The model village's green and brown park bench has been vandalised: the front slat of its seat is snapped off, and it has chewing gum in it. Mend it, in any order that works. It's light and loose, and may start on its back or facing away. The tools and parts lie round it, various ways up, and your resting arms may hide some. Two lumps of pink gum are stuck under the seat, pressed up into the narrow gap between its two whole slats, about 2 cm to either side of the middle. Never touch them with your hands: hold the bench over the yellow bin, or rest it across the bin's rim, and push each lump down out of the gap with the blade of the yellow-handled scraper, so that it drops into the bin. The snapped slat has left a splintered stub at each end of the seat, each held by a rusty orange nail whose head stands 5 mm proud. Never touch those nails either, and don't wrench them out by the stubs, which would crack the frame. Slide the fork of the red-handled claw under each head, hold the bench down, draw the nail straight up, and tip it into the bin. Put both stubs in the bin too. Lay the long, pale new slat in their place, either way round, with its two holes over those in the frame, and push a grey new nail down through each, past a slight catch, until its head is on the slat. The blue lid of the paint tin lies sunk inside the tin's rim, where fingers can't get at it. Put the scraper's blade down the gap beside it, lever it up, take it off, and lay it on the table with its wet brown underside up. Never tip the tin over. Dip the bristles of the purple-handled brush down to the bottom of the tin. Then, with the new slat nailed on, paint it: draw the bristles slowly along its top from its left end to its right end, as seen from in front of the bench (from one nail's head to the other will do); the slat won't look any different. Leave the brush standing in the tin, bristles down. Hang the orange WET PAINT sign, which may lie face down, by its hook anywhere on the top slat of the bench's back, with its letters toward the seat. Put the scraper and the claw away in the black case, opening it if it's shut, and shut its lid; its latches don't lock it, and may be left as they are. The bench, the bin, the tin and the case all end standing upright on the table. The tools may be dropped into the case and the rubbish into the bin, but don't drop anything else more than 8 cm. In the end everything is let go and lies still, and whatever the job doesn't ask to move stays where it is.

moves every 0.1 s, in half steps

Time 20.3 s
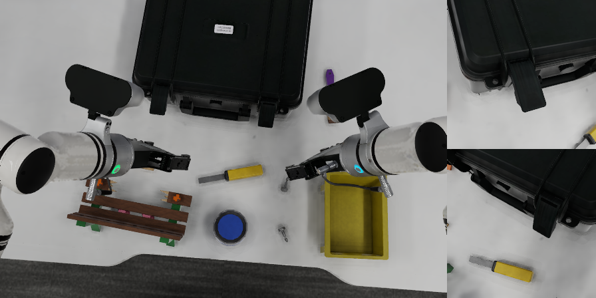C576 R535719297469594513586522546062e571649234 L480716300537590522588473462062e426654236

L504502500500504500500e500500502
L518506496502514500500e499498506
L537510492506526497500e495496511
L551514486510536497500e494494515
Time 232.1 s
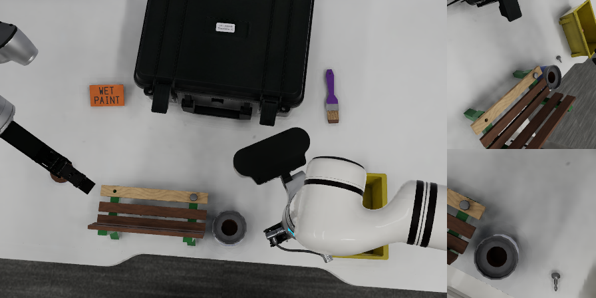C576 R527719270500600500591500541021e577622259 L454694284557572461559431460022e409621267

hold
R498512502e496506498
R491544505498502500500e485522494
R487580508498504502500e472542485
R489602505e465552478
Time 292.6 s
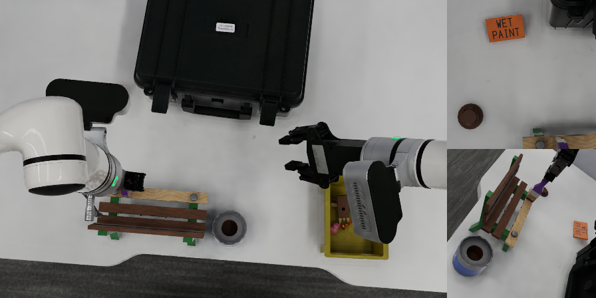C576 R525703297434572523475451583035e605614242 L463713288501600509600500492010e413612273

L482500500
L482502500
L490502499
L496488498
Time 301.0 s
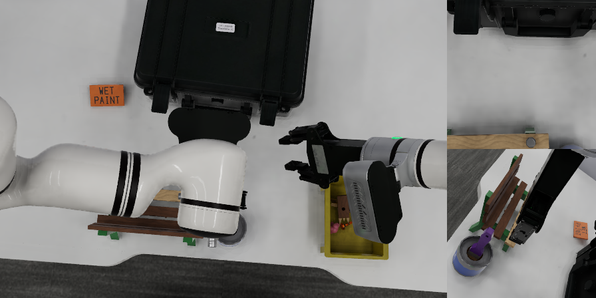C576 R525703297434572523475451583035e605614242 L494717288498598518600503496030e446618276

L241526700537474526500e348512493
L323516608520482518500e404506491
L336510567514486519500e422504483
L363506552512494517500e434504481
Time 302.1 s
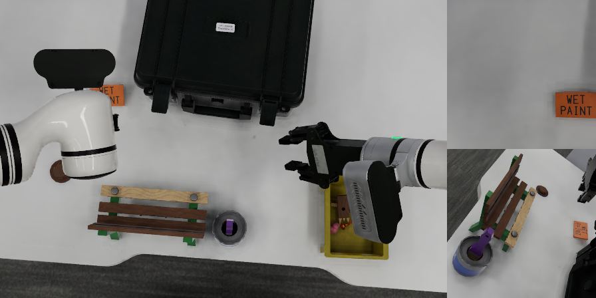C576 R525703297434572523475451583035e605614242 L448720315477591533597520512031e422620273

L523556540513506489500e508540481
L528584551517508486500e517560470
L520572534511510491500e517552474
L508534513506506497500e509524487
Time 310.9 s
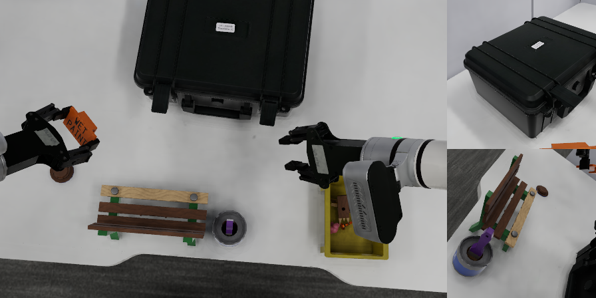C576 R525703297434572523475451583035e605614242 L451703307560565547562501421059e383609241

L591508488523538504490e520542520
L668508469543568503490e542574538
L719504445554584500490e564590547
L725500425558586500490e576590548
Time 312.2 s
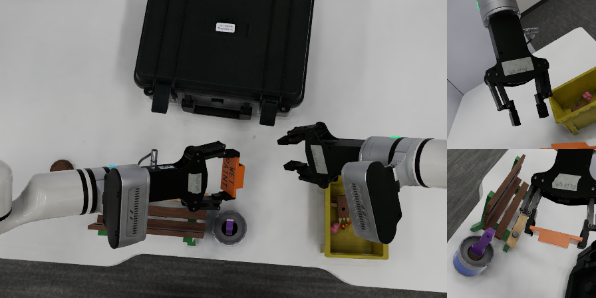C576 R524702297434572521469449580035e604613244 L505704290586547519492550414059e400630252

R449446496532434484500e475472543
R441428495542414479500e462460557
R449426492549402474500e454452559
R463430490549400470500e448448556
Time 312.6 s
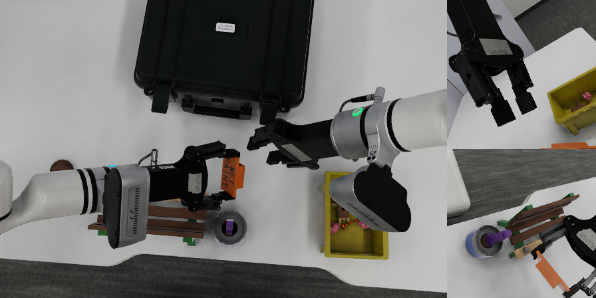C576 R514689295439579504424440527035e597605253 L506704290586547519492550414059e400630252

R479436494543410471500e449448548
R490448499535430474500e456456537
R498468502522458483500e472472521
R498486500509482493500e489488509
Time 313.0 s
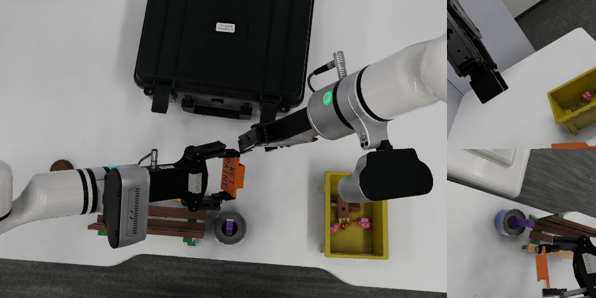C576 R512681294451587498415452481035e590598260 L506704290586547519492550414059e400630252

hold
hold
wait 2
R492532497e492520503
R476602483498502498500e476560505
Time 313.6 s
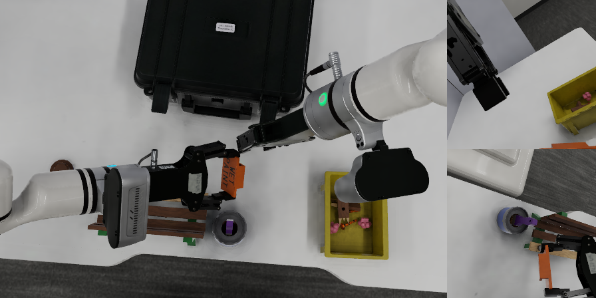C576 R511685295452588499414453480035e589600261 L506704290586547519492550414059e400630252

R459652458496500498500e464590502
R456628451e466578498
R473558471e484538498
R491512493
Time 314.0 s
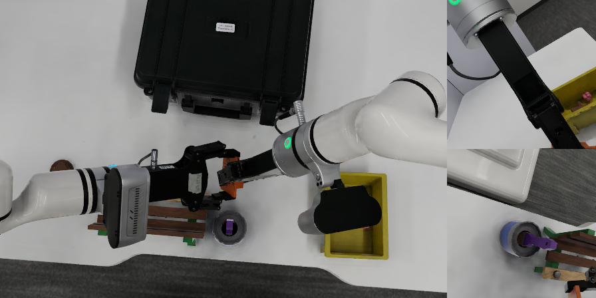C576 R505705288452588496414453480035e584612261 L506704290586547519492550414059e400630252

hold
hold
hold
R500500500500500500465
R500500500500500500465
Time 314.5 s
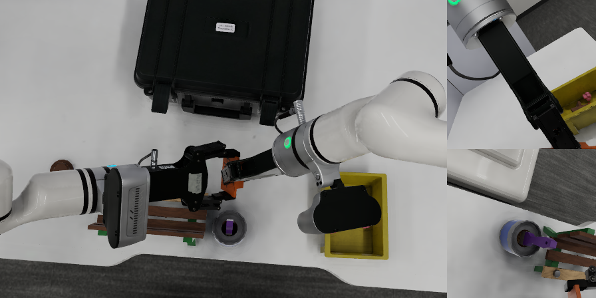C576 R505705288452588497414453480019e584612261 L506704290586547519492550414059e400630252

R500500500500500500478
R498500500500500502486
R498500500500500502486
R500498500500500500486
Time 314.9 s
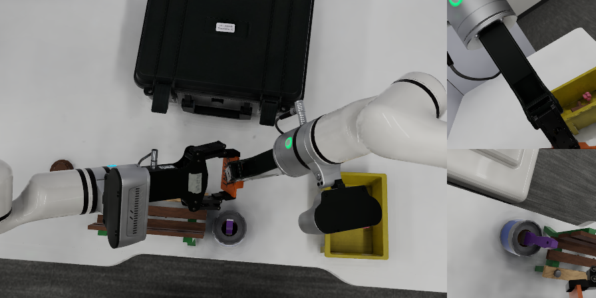C576 R506705288452588497414452480015e584612260 L506704290586547519492550414059e400630252

R500498500
hold
hold
L500500500500500500514
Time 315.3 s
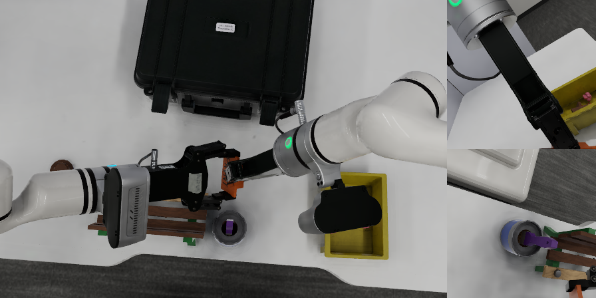C576 R506705288452588497414453481015e584612261 L506704290586547519492550414060e400630252

hold
hold
hold
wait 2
L482490498e485490492
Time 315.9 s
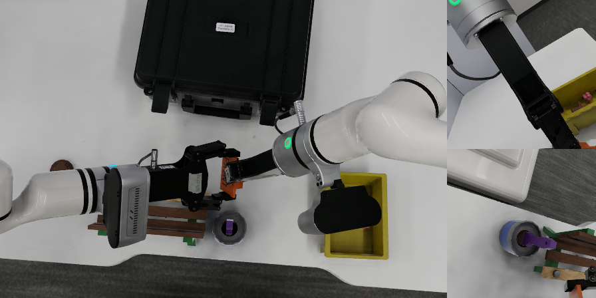C576 R505704288452588497414452480015e584612261 L505703290586547519492550414061e399629252

L449472490e460468480
L436470487e453460477
L463484494e474476487
L492494497
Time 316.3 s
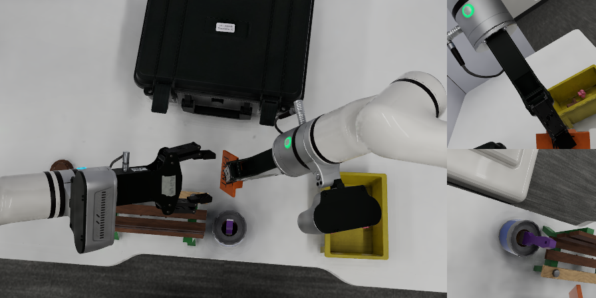C576 R505704288452588497414452480015e584612261 L497699288586547519492551414061e394624249

hold
hold
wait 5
L483498490e489494489
L439492460e461474460
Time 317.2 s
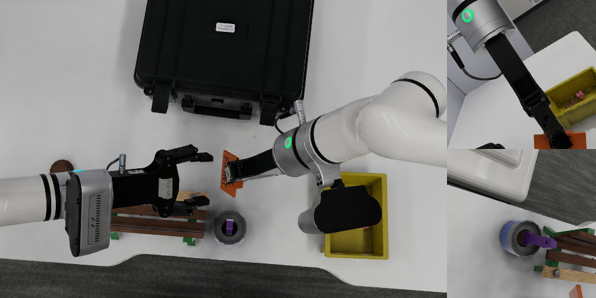C576 R505704288452588497414452480015e584612261 L494698286587546519491551414061e391622246

L397482429e438450428
L383472406e434430413
L399464407e447428419
L436472433e470446445
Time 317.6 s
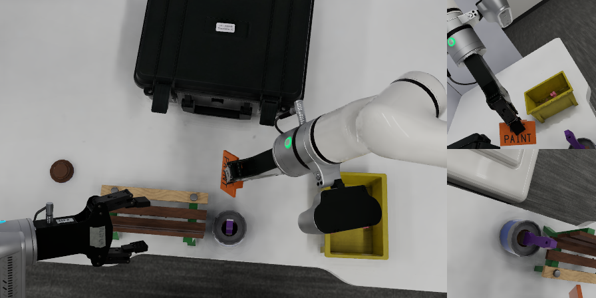C576 R505704288452588497414452480015e584612261 L474692269586547519491551415061e380611232

L475488471e489476477
L495496494
hold
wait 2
R493500495498502504490e500504498
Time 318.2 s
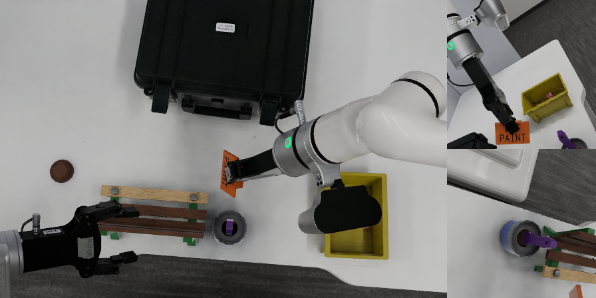C576 R505704288452588497414452480015e584612261 L472691267586547519492551414061e379609230

R474496481493506513490e504508496
R448490466487514524490e507512491
R431482457479522532490e511516489
R425476458476530537490e514520484
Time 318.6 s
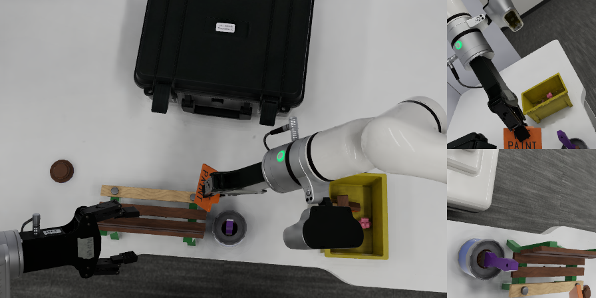C576 R495702282437577495423437496015e586614258 L472691267586547519492550414061e379609230

R430474466472540537490e518522480
R441476478468548534490e520522478
R461486492465552528490e518522478
R480498502466554522490e518522478
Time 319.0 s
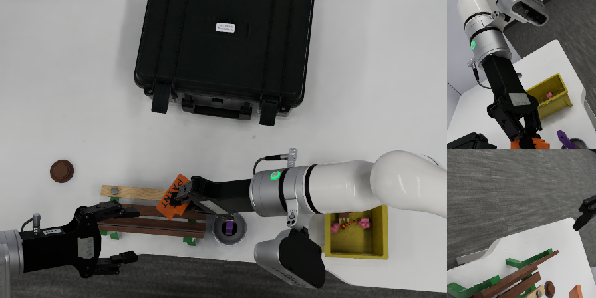C576 R485698278422562502441425530015e590618255 L472691267586547519492550414061e379609230

R498512504467552514490e518520478
R510520503473544507490e514516480
R514522502478534504490e510512485
R512516501486522502490e505508491
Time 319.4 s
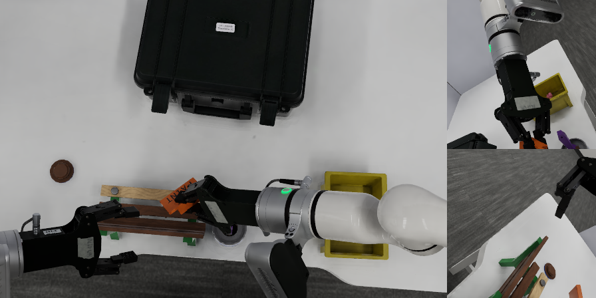C576 R487702279421559516461431561015e593621251 L472691267586547519492550414061e379609230

R504506502492510501490e502502498
hold
hold
hold
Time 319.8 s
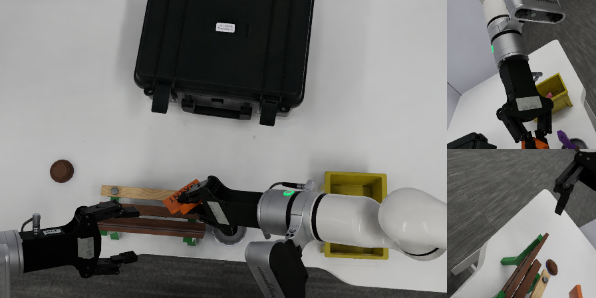C576 R488703279421559517463432564015e592622251 L472691267586547519492550414061e379609230

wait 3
R492496505500502502490e496502500
R478488517498510504490e489504505
R459482533495520507490e477508513
R444476540491526509490e466512518
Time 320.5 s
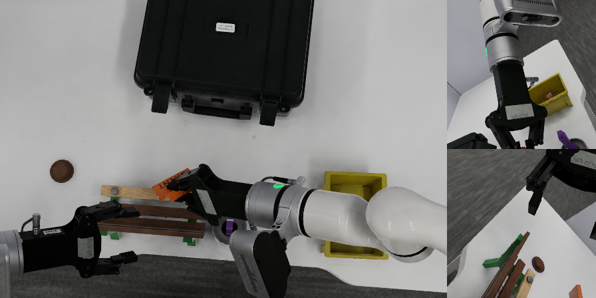C576 R482700284422557524472433569015e589623252 L472691267586547519492550414061e379609230

R438478543487532510490e456516519
R440488537481536508490e448518520
R446502518474538503490e442518519
R453518497470536497490e436516519
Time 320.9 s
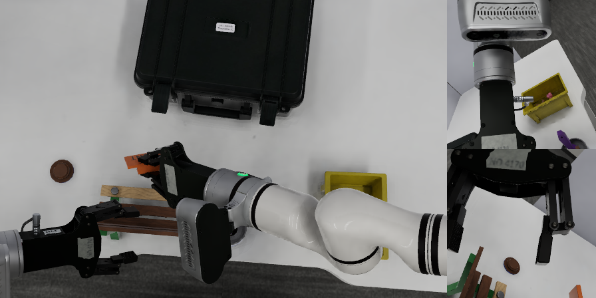C576 R473699292427558535492442581015e581625256 L472691267586547519492550414061e379609230

R464536470467532490490e434514517
R476546448466526484490e435512513
R486550427466520482490e439510509
R497548420468514479490e446508504
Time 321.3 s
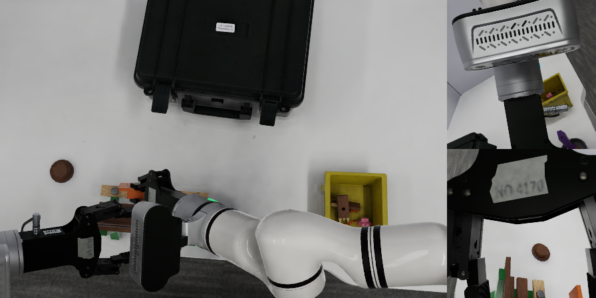C576 R469709282443575532507466594015e567628258 L472691267586547519492550414061e379609230

R505542421473510479490e454508503
R507530433480506482490e464506500
R503518453487502489490e478504500
R500506480e492500501
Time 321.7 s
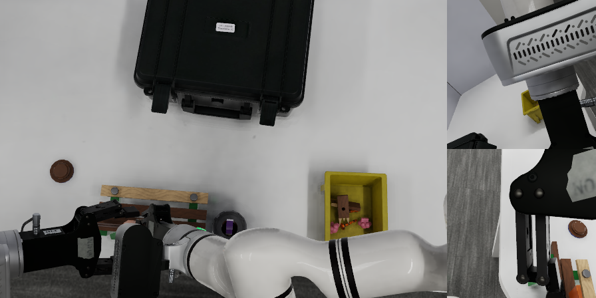C576 R471714270452584524508477597015e561629259 L472691267586547519492550414061e379609230

R500502496
hold
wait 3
R500504496
R499506494500498502490
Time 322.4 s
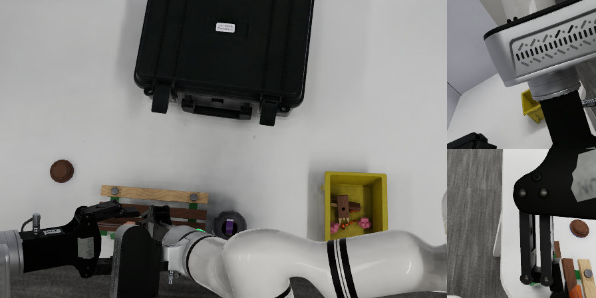C576 R471715270452585524508477597015e560629259 L472691267586547519492550414061e379609230

R499508494
R502508498
R502508500
R500508498498500500490e507516487
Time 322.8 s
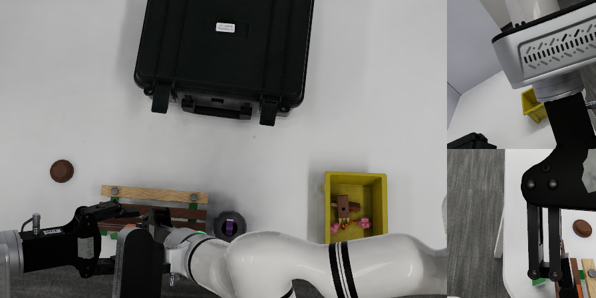C576 R470716270451584523507477597015e561630258 L472691267586547519492550414061e379609230

R500506498e509518487
R502506498
R502506500
R500506502
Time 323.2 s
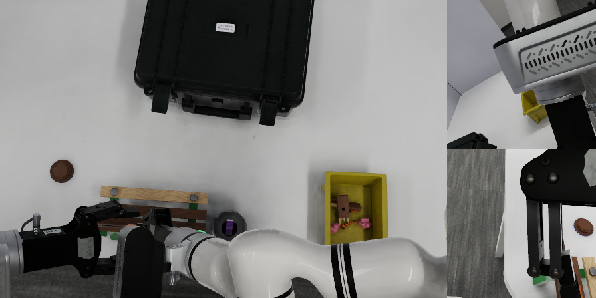C576 R471717270451584523508478597015e562632256 L472691267586547519492550414061e379609230

R500508500
R500508500
R500506500
R500506500e505512491
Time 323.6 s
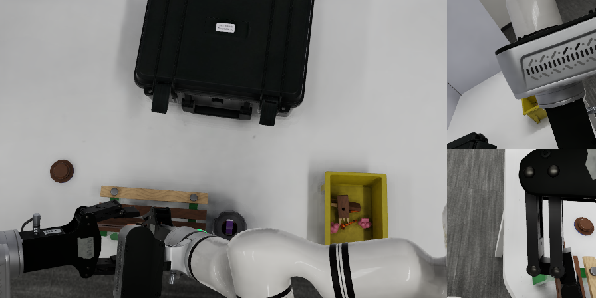C576 R470718270451584523507478597015e562633256 L472691267586547519492550414061e379609230

R502506500e505512489
R502506500
R502506502
hold
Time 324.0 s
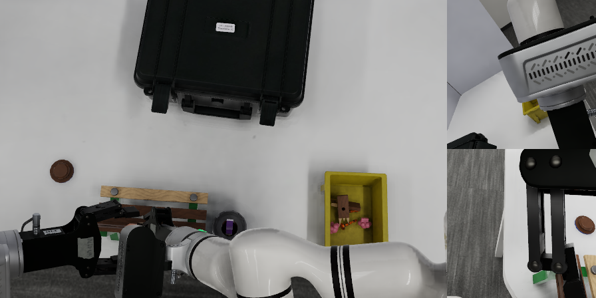C576 R471719270451584523508478597015e562634255 L472691267586547519492550414061e379609230

hold
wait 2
R500500498500500500516
R500500498500500500516
R500500500500500500514
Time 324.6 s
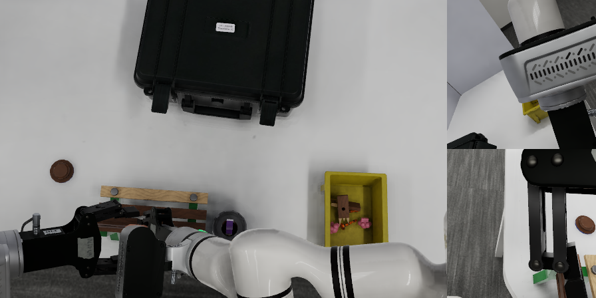C576 R471719270451584523507478597028e562634254 L472691267586547519492550414061e379609230

hold
hold
hold
R506490497 L490496497
R509482495 L479490496
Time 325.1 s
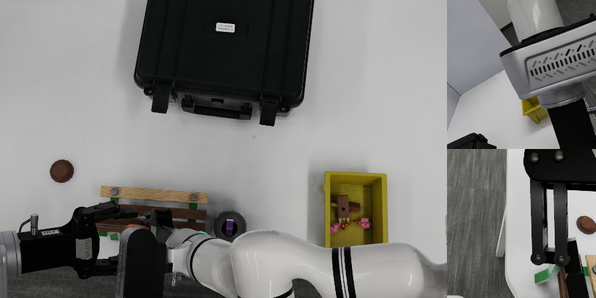C576 R471718269451584522507478597030e563634255 L471691267586547519491550414061e379608230

R514478498 L473488495
R512484503 L482490498
R517486504 L484492498
R521482506 L481490496
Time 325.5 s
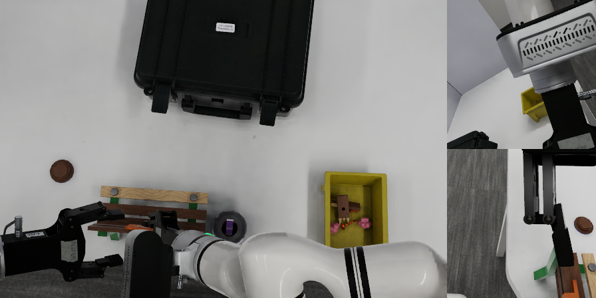C576 R473715268451584522507478597030e566632255 L467688266586547519491550414061e378605228

R525480507 L477490496
R527480509 L477490496
R527482507 L477488496
R521488508e521502494 L484492498
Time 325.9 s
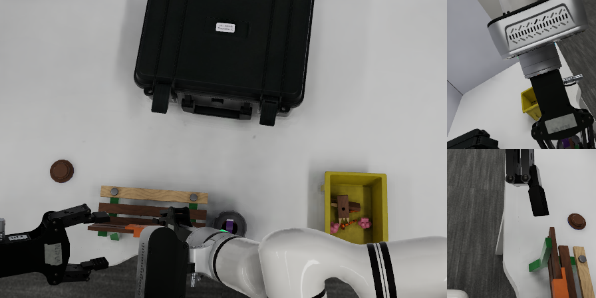C576 R478711269451584522507478597030e570630256 L463686265586547519491550414061e377601227

R521490510e523502491 L486494500
R525492511 L486492498
R528490515 L484492498
R528488515 L484492498
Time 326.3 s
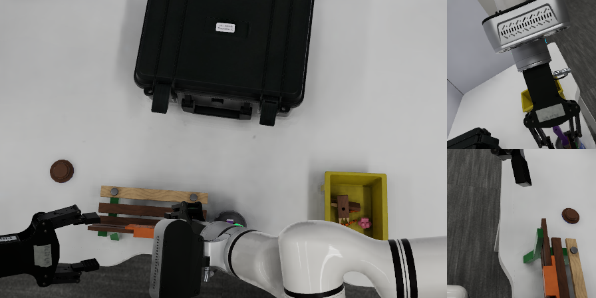C576 R483709271451584522507478597030e575629256 L460685264586547519491550414061e377599226

R528488513 L482492498
R528490515 L482492498
R528490515 L484492498
R519492512 L490494499
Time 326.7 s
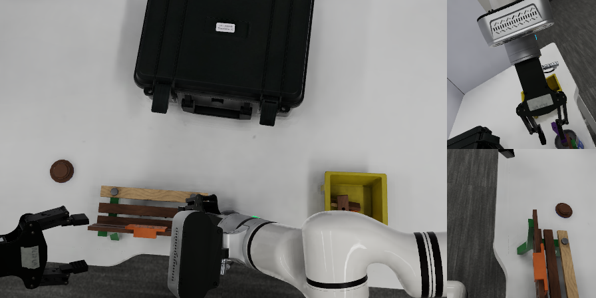C576 R488708273451584522507478597030e580626256 L457683264586547519491550414061e377597225

R521492510 L490496499
R523488511e525494491 L488496497
R528488515e527490491 L486494498
R530490513 L488494499
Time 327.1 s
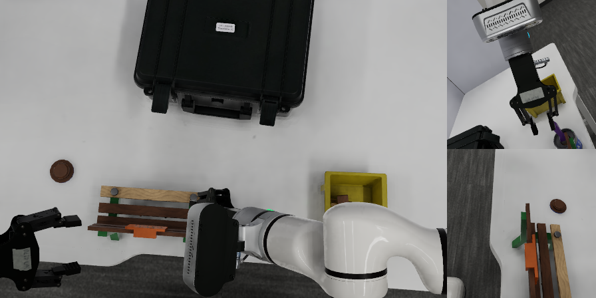C576 R492706275451584522507478597030e584624255 L455682263586547519491550414061e377596225

R528490513 L488494499
R528490515 L488494497
R528488515 L486494498
R521492512 L490496499
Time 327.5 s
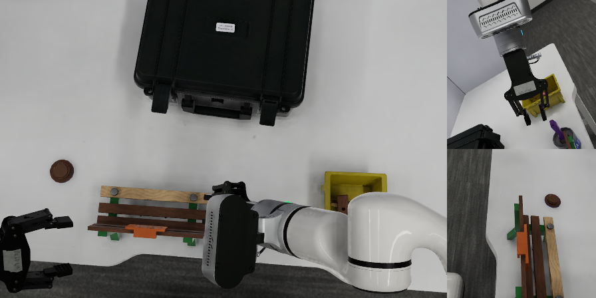C576 R497704277451584522507478597030e589620254 L453681263586547519491550414061e377595224

R519492512 L496498500
R521490510
R525490511
R523490511
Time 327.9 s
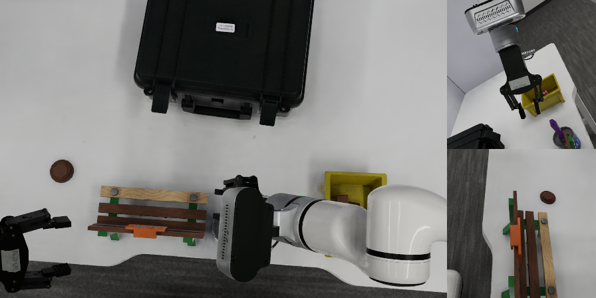C576 R501702278451584522507478597030e592616254 L453681263586547519491550414061e377594224

R521492512
R519492510
R519492508
R517494506
